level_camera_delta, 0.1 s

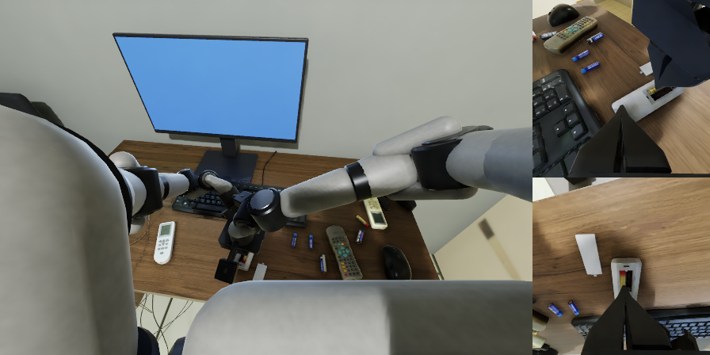R -60 559 269, 1 100 5, -95 0 31, 0. L -45 565 340, 56 61 -56, -72 3 -69, 0. Base. Camera 597, 0 72 70, 100 1 0

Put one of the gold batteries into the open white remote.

R501505500500500500500 L496506493498500503500 B500500500
